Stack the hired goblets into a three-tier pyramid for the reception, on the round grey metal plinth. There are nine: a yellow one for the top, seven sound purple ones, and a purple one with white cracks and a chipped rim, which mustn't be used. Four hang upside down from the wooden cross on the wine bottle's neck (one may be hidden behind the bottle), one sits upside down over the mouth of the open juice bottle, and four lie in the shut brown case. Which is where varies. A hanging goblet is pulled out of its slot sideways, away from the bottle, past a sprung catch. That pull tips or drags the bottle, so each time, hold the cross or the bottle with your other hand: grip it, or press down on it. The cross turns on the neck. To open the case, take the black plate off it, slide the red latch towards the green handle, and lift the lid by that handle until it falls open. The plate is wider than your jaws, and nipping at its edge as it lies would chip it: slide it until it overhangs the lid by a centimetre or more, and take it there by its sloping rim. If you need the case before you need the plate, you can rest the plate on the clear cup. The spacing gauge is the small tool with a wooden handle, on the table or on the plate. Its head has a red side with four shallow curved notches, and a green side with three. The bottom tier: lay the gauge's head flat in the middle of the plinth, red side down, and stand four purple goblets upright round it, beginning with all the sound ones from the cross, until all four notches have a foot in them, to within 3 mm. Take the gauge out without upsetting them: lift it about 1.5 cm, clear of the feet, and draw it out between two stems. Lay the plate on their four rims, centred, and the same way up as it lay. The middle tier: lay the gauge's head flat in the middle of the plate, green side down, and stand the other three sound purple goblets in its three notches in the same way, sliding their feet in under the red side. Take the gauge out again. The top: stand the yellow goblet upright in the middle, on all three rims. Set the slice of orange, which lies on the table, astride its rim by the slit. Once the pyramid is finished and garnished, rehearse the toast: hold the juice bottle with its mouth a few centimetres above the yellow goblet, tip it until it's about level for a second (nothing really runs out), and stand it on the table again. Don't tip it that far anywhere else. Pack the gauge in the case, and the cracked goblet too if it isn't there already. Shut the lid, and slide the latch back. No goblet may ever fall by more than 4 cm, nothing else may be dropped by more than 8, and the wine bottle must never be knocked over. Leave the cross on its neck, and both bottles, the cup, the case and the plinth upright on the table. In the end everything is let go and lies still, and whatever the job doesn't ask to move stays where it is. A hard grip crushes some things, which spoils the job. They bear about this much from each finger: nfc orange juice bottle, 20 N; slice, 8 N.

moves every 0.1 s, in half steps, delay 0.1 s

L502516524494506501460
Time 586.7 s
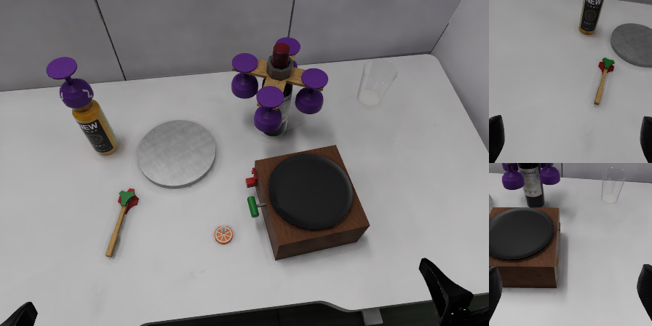C559 R567615285477544587597502524098 L423621269494562578598487518098

L504534547488512503460
L510550563484518503460
L518556568484522503472
L522554566484522503485
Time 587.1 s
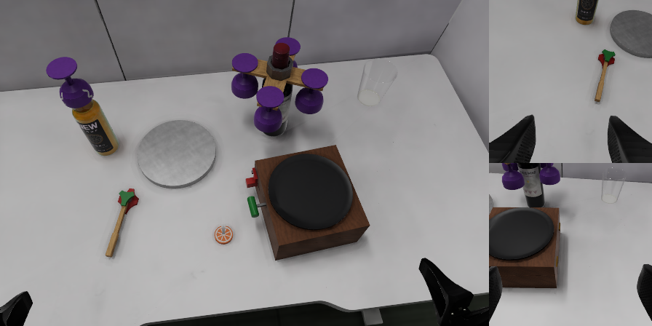C559 R567615285477544587597502524098 L423625274496567575598489515052

L528558563486522501495
L533560559488522501500
L535564557488520499500
L524542540494514499500
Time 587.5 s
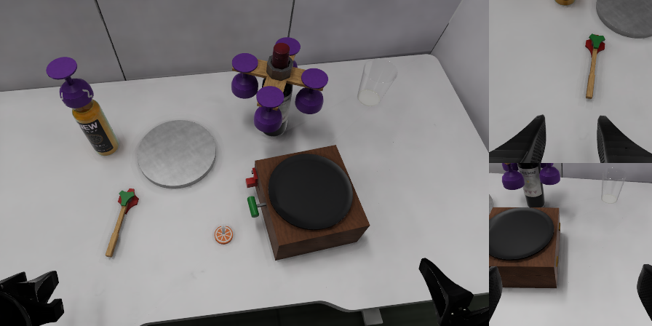C559 R567615285477544587597502524098 L428636285506575566600491501037

L521544538496510500500
L522554540494512501500
L524560540492512499500
L522562542494510501500
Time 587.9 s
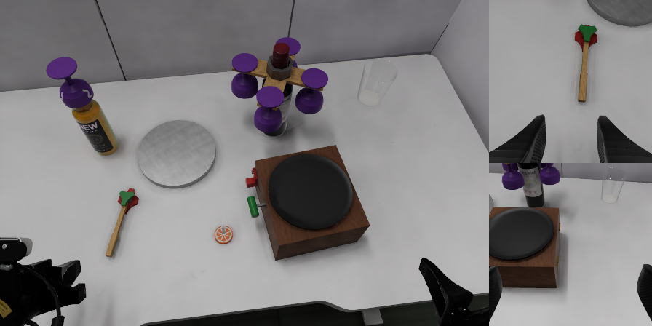C559 R567615285477544587597502524098 L431645291510578562600491495037

L518560540496506504500
L513546531
L510538527499502506500
L510536521497504506500
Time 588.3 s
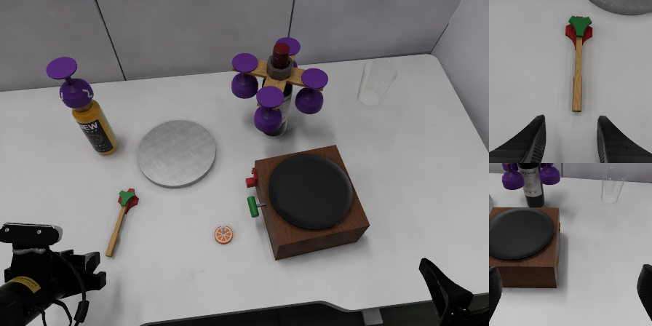C559 R567615285477544587597502524098 L434654297511580559599493491037

L509536517497504506500
L509528515497502506500
L507524513497502506500
L505520511499502506500
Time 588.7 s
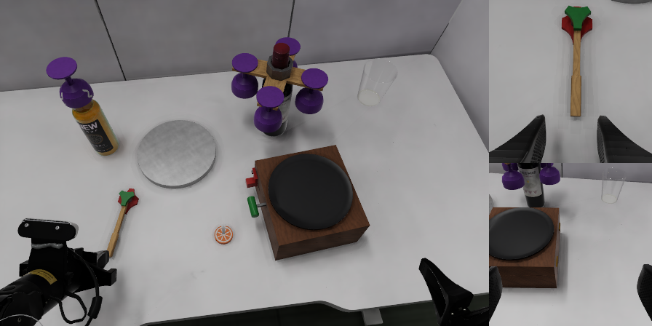C559 R567615285477544587597502524098 L435660299510582556599495490037

L505516512499502506500
L507514513
L507514513500504504500
L507512513
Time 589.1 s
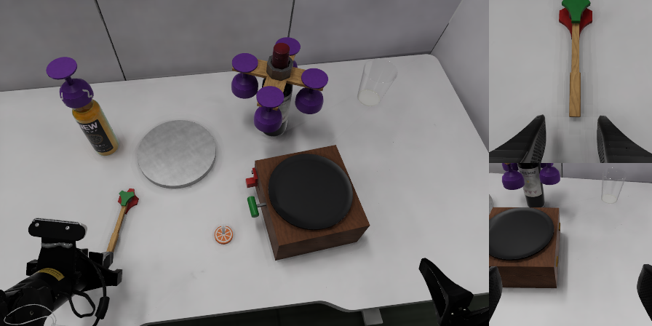C559 R567615285477544587597502524098 L436663300508583555599498488037

L505506512
L505502511
L505498509
L503498508
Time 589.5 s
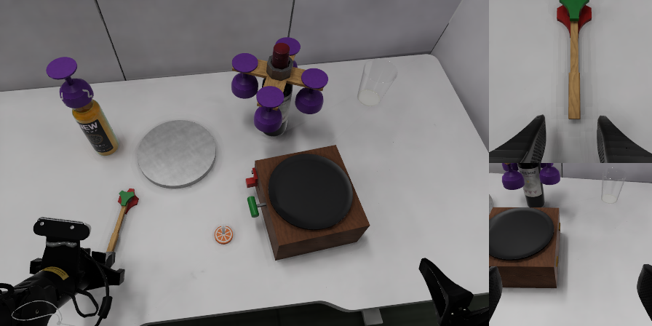C559 R567615285477544587597502524098 L436664300508584554599499487037

L503498508
L503498506
L503498506
L502500504
hold
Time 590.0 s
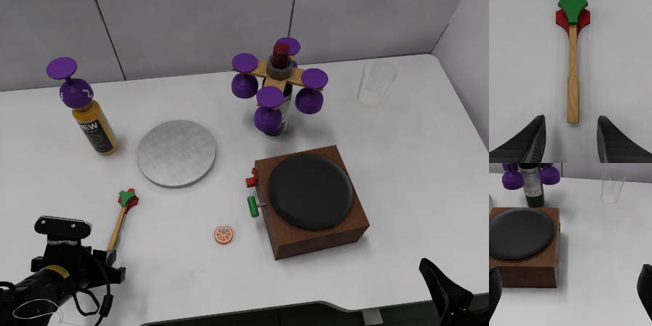C559 R567615285477544587597502524098 L436664301508583555599499487037

hold
hold
hold
L501512510
L503522516500500502500
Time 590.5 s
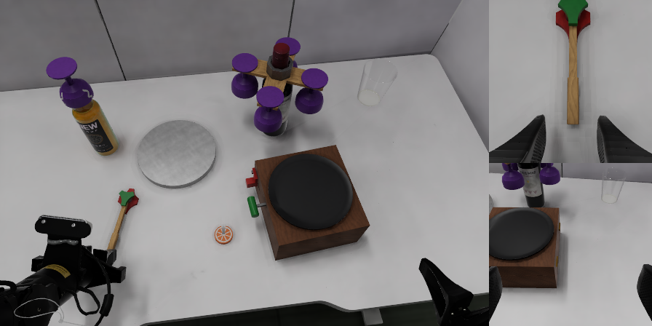C559 R567615285477544587597502524098 L436664302508583555599499487037

L504524522
L502516518
L503514514
L503514512
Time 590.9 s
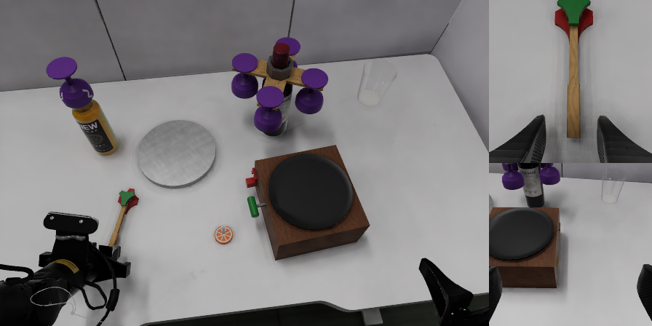C559 R567615285477544587597502524098 L437668304507583555599500487037

L501514512
L501512512
L501512512
L501514512
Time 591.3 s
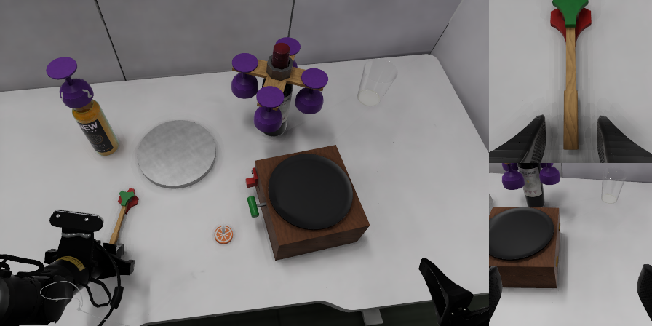C559 R567615285477544587597502524098 L437670306507583555599500487037

L499510508
L498504504
hold
hold
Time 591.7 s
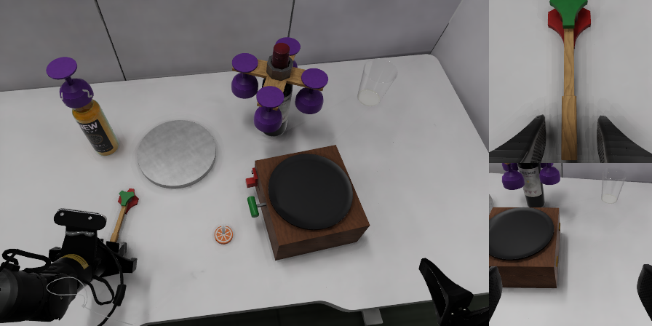C559 R567615285477544587597502524098 L438672307508583555599500486037

hold
hold
hold
L498500500500500500464
L500500500500502500464
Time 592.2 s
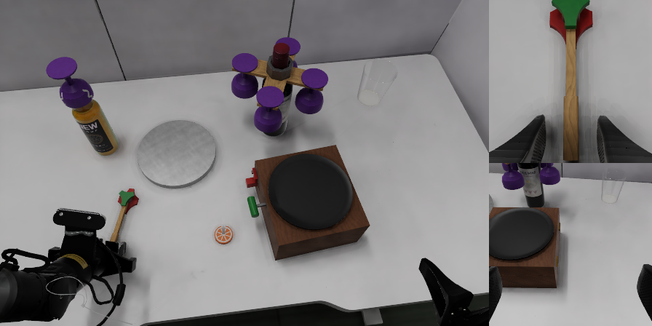C559 R567615285477544587597502524098 L437672307507583555599500487029

L500500500500502500479
L500500500500500500490
L500500500500500500490
L500500498500500500490
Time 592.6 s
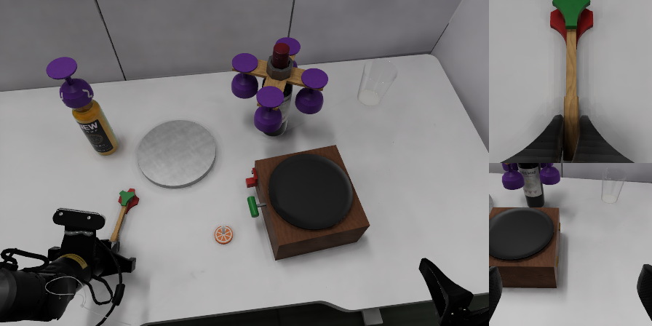C559 R567615285477544587597502524098 L437672308508583555599500486011

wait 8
L504474502
L508450505500500498490
L525444516497500490490
L543448530495502484490
L551458537492500481490
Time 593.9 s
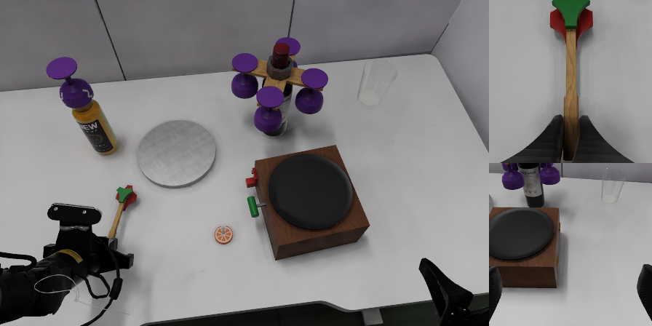C559 R567615285477544587597502524098 L439667308509584553599497488011

L551464535490498483490
L545468534489494489490
L541472532489492491490
L537478532488490495490
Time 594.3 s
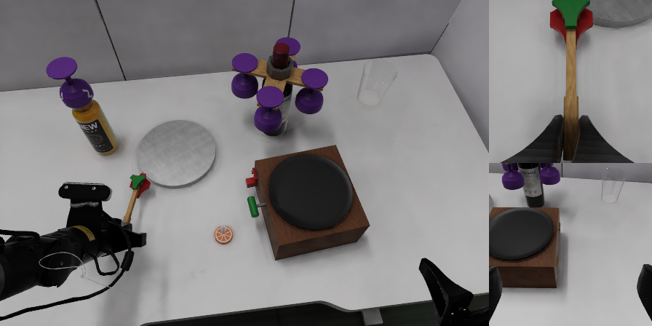C559 R567615285477544587597502524098 L445663312515586549599488490011

L526486524490490501490
L522488526489488505490
L527488537491482507490
L534486547489476509490
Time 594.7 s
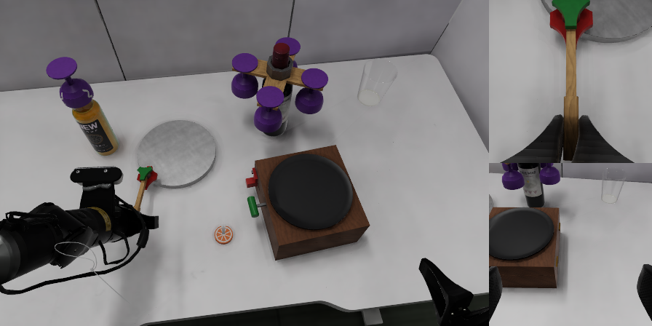C559 R567615285477544587597502524098 L450660317514589544599486496011

L541486558493468511490
L543488562497464516490
L546492564504460518490
L546494564510460519490
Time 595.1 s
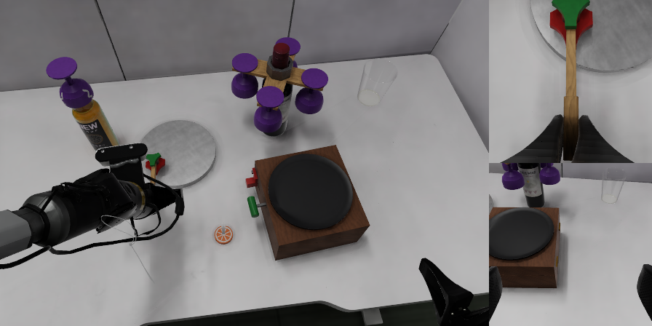C559 R567615285477544587597502524098 L458659326501591541599493515011

L532494545509470515490
L529496537511474513490
L528496529511478511490
L530496529513478511490
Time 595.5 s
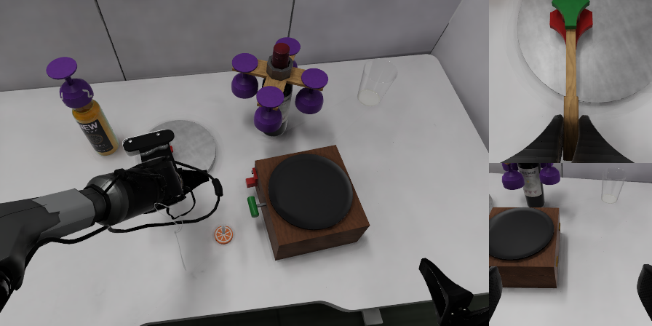C559 R567615285477544587597502524098 L465661334488589544595498530011

L524494524513480509490
L520494520511484509490
L515494513509486509490
L513492511509488507490
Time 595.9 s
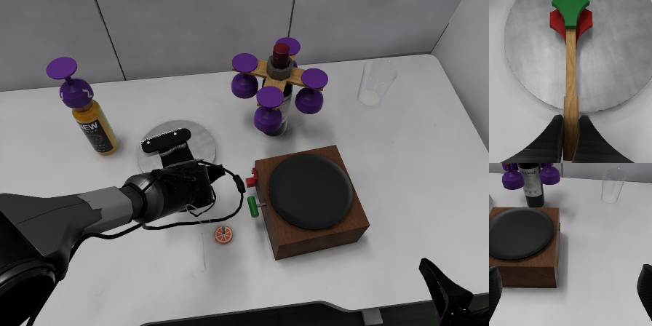C559 R567615285477544587597502524098 L470662336481586547592499539011

L511492509507490507490
L509490511507490507490
L509490511507492507490
L507490509507492507490
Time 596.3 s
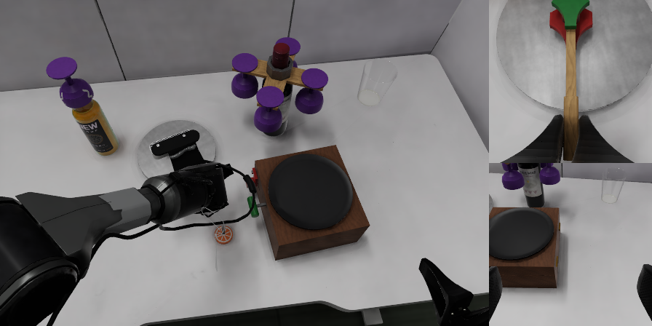C559 R567615285477544587597502524098 L473663337478585548590499543011

L501488508507494507490
L497488508505496507490
L495486508505498507490
L495484508504498504490
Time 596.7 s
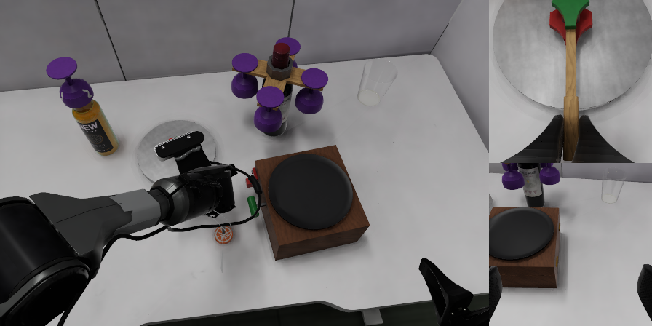C559 R567615285477544587597502524098 L474664337476584549589499545011

L495484508504498504490
L493484507504498504490
L495488506
L496492502
